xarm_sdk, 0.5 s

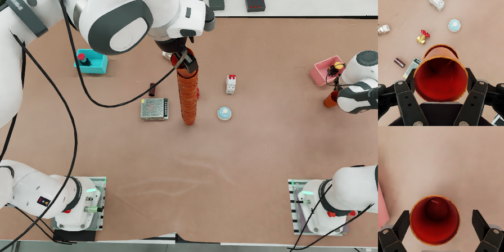R 441 -670 73, 4 -32 -95, -99 -12 0, 88. L 344 55 514, 15 -20 -97, -80 -60 0, 68. Camera -39 29 1061, 32 2 -95, 1 -100 -1
right.set_servo_cartesian([441.2, -670.3, 73.3, 179.9, -18.7, -82.8])
right.set_gripper_position(845)
left.set_servo_cartesian([344.3, 55.3, 513.9, -179.8, -14.3, -53.2])
left.set_gripper_position(656)

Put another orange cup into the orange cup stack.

right.set_servo_cartesian([447.8, -670.8, 63.5, 180.2, -18.3, -82.9])
right.set_gripper_position(847)
left.set_servo_cartesian([345.7, 51.6, 501.7, -180.4, -11.8, -53.5])
left.set_gripper_position(272)
